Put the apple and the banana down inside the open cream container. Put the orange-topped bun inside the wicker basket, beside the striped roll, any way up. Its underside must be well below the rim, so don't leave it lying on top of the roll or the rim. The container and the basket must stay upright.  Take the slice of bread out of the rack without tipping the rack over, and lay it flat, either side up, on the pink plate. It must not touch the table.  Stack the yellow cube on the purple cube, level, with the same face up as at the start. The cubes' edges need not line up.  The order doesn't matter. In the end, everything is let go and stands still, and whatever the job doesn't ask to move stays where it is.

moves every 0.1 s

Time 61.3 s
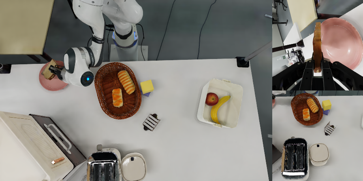C578 R377758339427563529557578474015e466652412

R489509490499499503490
R489507490498499503490
R488505491498499503490
R488504491498499503490
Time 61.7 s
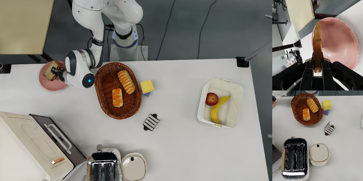C578 R377763338427562529557578474015e465653409

R488499492498499503490
R488496492498499503490
R488493492498499503490
R488492492498499503490
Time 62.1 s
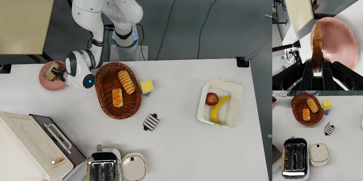C578 R377765338427562529557578474015e464653408

R488492492498499503490
R488492492498499503490
R489492493
R492494494
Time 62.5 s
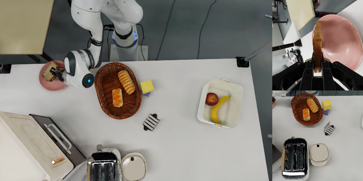C578 R375763338426562528556579474015e464653408

R496496495
R499499496
R500500497
R501501498
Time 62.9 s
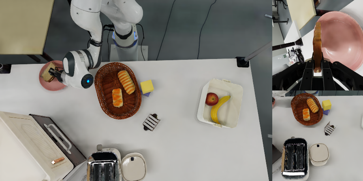C578 R374762336426561527555579473015e464653407

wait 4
R500499502
R500499502
R500499502
R501499501
hold
hold
hold
R500499501
R500499502
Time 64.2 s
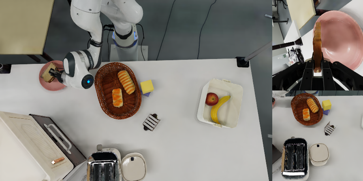C578 R374763336426561527555579473015e464653407

R500499502500500500531
R500499502500500500531
R501498501500500500531
R501498501500500500520
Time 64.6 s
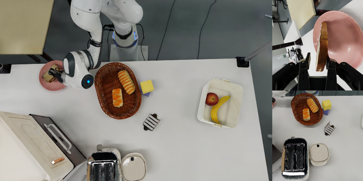C578 R374763336426561527555579473039e464653407

R502503500500500500507
R504508500
R506515499
R508522498
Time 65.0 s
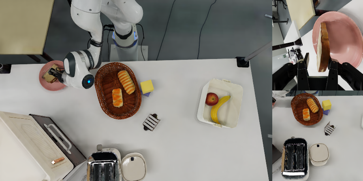C578 R375764336426561527555579473046e464653406

R511525495
R514526492
R518521489
R520516488
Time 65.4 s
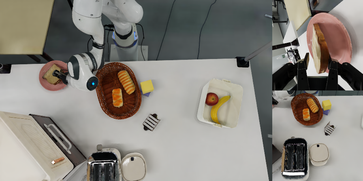C578 R379769335425561527555579473046e463654404

R523510488
R524507490
R526505491
R527505492
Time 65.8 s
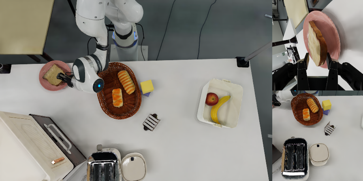C578 R384770331424560525555580474046e464654402

R525494493
R523484494501502498500
R521464494500502498517
R521448494500502498517
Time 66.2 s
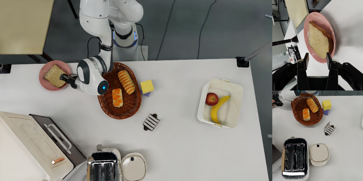C578 R389766329424559526554580474047e466654403

R520443495501501497530
R520445496501500497517
R517460498501500496517
R514474500501500496500
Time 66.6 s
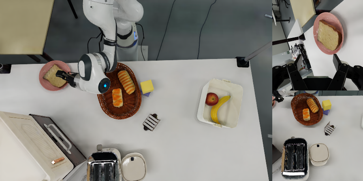C578 R393749327424559526553580473077e469652412

R510488501502501496500
R507497501502501497500
R506501500502501497500
R506503499502501497500
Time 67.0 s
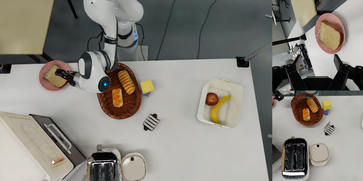C578 R394745328424560526553580472081e470652415

R506503499502501497500
R506503499502501497500
R505502498502500497500
R503502498
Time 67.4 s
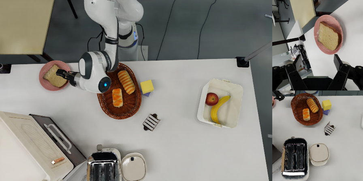C578 R396746328425561526555579473081e470652415

R500502498
R499502499
R498502500
R498501500
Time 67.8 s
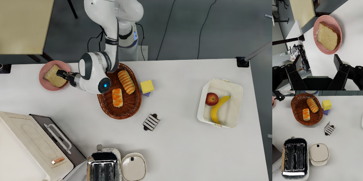C578 R396746327426561527556579474081e470652414

hold
hold
hold
hold
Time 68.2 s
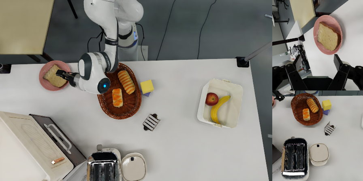C578 R396746327426561527556579474081e470652414

hold
hold
hold
hold
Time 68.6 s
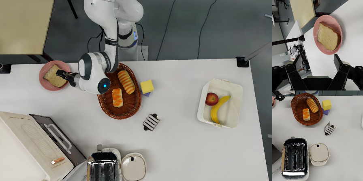C578 R396746327426561527556579474081e470652414

hold
hold
hold
hold
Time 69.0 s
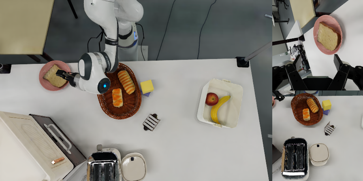C578 R396746327426561527556579474081e470652414

hold
hold
hold
hold
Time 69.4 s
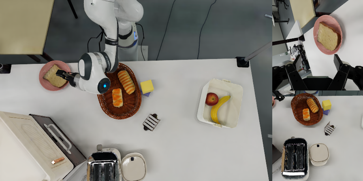C578 R396746327426561527556579474081e470652414

done
